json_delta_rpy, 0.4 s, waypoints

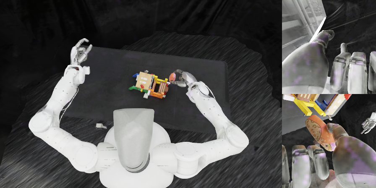R 497 -227 186, 19 72 -67, -95 31 7, 33, tips -46 -76 199, -46 -120 200, -24 -78 98, -3 -82 92, 18 -87 80. L 630 297 384, 60 -79 15, 80 57 -19, 32, tips -46 73 197, -45 113 197, -25 75 101, -5 78 96, 15 80 86. Camera 42 -27 1288, 30 1 -96, 2 -100 -1

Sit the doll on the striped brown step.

{"right": {"position": {"x": -19.3, "y": 35.3, "z": -3.8}, "rotation": {"roll": 0.5, "pitch": 0.9, "yaw": 9.4}, "grip": 0.00, "thumb": {"thumb_x": -0.1, "thumb_y": 0.1, "thumb_z": 0.0}, "ring": {"ring_x": 0.0, "ring_y": -0.1, "ring_z": -0.1}}, "left": {"grip": 0.36, "thumb": {"thumb_x": 0.0, "thumb_y": 0.1, "thumb_z": 0.0}, "little": {"little_x": -0.1, "little_y": 0.1, "little_z": -0.1}}}
